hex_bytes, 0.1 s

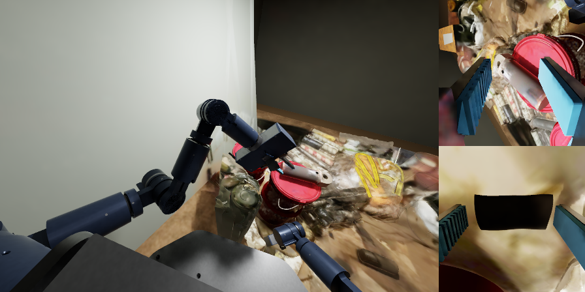R 318 952 252, -4 99 15, -96 0 -29, 65. L 224 369 303, 75 65 -4, -65 76 3, 34. Base. Head 18 42. Camera 593, 0 66 75, 100 -1 0

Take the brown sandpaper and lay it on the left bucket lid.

8027EF8018068067FD492800800800800800800A06800800800800800
